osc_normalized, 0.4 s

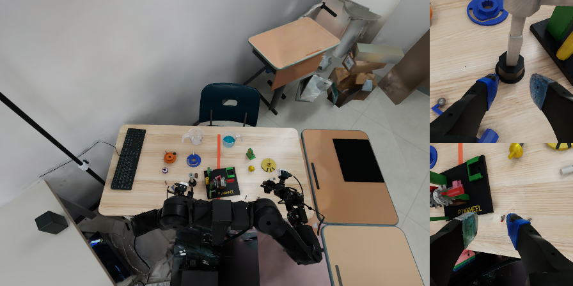R 215 -236 210, 57 33 -75, -1 -91 -41, 28. L 238 165 69, 83 -25 -51, -28 -96 1, 32. Camera -172 31 1268, 50 0 -87, 3 -100 2

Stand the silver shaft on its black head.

[0.000, 0.000, 0.000, 0.000, 0.000, 0.000, 0.37, 0.037, -0.011, -0.014, 0.000, 0.000, 0.000, 0.31]
